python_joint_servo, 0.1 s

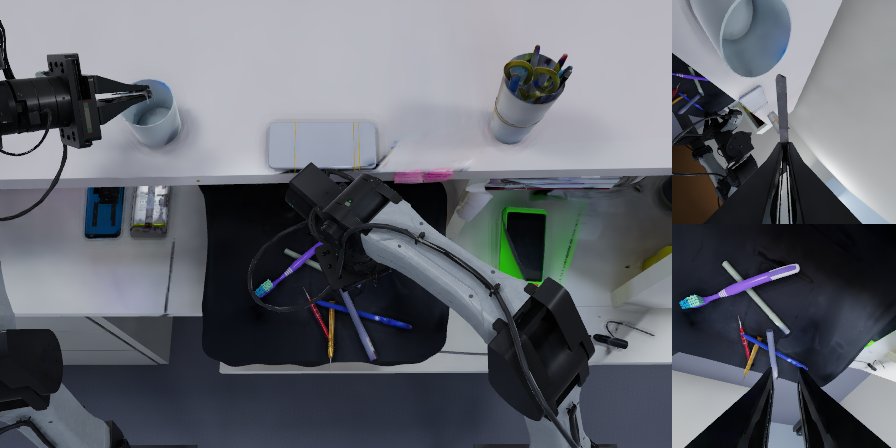R joints 46 118 101 -74 2 22, 277 -31 119, 1 -4 -100, 41 -91 4, 27. L joints 10 107 119 -71 57 -81, 427 240 364, 42 -78 -47, 79 5 61, 8. Camera -2 10 1049, 36 -1 -93, 0 -100 1
right.servo_j([0.807, 2.063, 1.769, -1.294, 0.039, 0.385])
right.gripper.move(0.027)
left.servo_j([0.166, 1.868, 2.082, -1.248, 0.991, -1.420])
left.gripper.move(0.008)

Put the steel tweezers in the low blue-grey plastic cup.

right.servo_j([0.824, 2.135, 1.805, -1.237, 0.002, 0.403])
left.servo_j([0.223, 1.948, 2.217, -1.225, 1.100, -1.688])
left.gripper.move(0.004)
